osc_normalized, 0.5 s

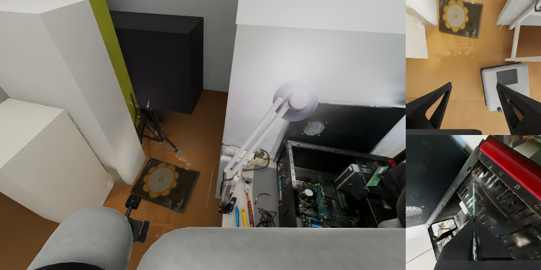R 425 -593 211, 66 -6 -75, -66 -52 -54, 2. L 297 317 37, 33 -6 -94, -17 -99 1, 89. Base. Camera 65 62 790, 70 0 -72, 0 -100 1

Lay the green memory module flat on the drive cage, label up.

[0.005, -0.139, -0.062, 0.074, -0.087, -0.098, 1.00, 0.000, 0.000, 0.000, 0.000, 0.000, 0.000, -0.98, 0.000, 0.000, 0.000]
